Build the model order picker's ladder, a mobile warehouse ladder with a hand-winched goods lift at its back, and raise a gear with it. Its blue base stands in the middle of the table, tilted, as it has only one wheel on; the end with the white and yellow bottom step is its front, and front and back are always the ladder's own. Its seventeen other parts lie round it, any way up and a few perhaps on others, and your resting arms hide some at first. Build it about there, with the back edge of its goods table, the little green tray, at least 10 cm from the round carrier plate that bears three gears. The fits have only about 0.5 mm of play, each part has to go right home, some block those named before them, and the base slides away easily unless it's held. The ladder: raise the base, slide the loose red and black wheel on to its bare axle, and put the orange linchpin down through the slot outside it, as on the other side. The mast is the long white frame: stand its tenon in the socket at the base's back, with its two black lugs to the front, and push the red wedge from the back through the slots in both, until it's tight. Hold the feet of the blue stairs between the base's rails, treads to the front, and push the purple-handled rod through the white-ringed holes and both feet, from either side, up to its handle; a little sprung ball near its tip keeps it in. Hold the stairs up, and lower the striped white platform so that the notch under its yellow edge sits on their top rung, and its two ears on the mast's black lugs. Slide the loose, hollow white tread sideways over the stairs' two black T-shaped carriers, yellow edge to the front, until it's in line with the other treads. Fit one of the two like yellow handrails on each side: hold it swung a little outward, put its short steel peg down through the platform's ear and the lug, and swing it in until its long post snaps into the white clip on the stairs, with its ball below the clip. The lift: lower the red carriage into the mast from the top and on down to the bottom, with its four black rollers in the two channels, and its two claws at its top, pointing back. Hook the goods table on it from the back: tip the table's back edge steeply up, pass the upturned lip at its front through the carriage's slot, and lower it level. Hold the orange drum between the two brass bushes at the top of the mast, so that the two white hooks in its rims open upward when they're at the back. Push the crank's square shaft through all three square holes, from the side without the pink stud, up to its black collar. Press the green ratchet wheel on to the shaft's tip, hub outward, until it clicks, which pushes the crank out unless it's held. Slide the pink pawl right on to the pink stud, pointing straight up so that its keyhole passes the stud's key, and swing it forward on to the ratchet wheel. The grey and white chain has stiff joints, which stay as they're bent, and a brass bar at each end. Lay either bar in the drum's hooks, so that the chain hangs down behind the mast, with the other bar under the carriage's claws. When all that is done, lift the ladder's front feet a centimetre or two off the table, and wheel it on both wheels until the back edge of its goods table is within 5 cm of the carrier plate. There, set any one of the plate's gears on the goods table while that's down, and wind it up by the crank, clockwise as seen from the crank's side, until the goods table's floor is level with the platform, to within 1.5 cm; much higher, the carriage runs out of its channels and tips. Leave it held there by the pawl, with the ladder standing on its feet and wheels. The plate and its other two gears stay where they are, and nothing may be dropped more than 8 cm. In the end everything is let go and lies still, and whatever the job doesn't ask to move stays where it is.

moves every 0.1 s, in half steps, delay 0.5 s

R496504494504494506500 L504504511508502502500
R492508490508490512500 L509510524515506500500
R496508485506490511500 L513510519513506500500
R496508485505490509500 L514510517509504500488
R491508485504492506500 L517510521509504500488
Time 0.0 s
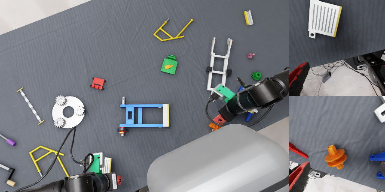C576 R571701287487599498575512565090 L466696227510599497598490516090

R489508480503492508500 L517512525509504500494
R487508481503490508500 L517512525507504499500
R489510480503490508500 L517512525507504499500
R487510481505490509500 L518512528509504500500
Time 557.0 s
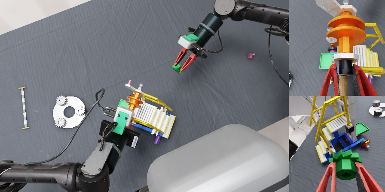C576 R526680324442544431431519570024 L485667278524571566594500465016

R473488492509488519490
R473488492507488519490
R471488491508486521490
R474490490508488521490
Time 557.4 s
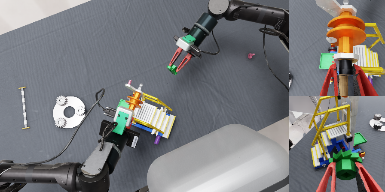C576 R521678322443539428423504564024 L485667278524571566594500465016

R472490489508488521490
R474488490508490521490
R474490490506490520490
R474488490508490521490
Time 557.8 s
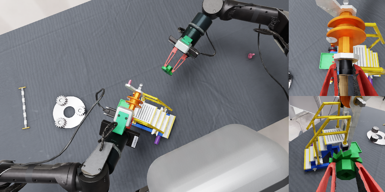C576 R517676321443536426418488556024 L485667278524571566594500465016

R472488489508490521490
R473488488508490521490
R473490488508490521490
R475490488506490520490
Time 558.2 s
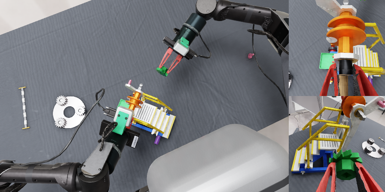C576 R512673319444531423417471549024 L485667278524571566594500465016

R475490487505492518490
R481494489503494512490
R484494491503494512490
R484496493505494513490
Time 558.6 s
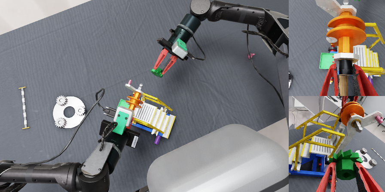C576 R507671317445527421420455540024 L485667278524571566594500465016

R483496490503496512490
R483496488501496512490
R487496490502496510490
R487498490503496508490
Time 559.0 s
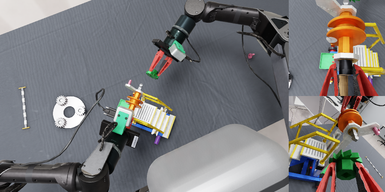C576 R504669315446524419424445535024 L485667278524571566594500465016

R489500495
R492500494500498504490
R492500494
R493502492500500504490
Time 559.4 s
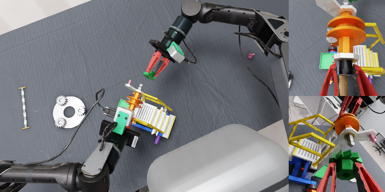C576 R502668313447522418428438530024 L485667278524571566594500465016

R492502490
R493502490501498503490
R494500493
R494502493501498503490
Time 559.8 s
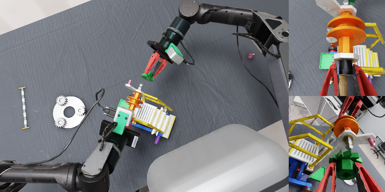C576 R500667313447521418430435529024 L485667278524571566594500465016

R495502491
R493502490500498504490
R493502490
R493502490
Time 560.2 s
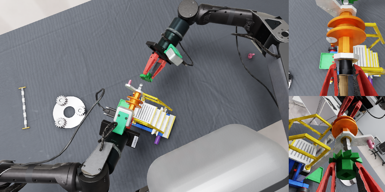C576 R499667312447520418431433528024 L485667278524571566594500465016

R493500490499498502490
R493500490500498504490
R493502490
R495502491499498502490
